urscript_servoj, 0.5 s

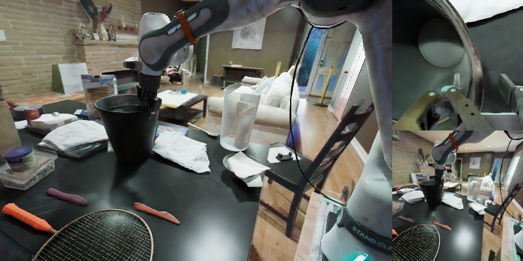R joints -2 26 7 -94 -8 133 -71, 730 38 261, 22 -3 -97, -96 17 -22, 51. Camera 159 505 522, 52 -74 -41, -80 -59 6
servoj([-0.0372, 0.4503, 0.1172, -1.6421, -0.1397, 2.3128, -1.2336])
rq_move(109)

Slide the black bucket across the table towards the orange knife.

servoj([-0.0345, 0.4630, 0.1171, -1.6305, -0.1493, 2.3133, -1.2211])
rq_move(107)
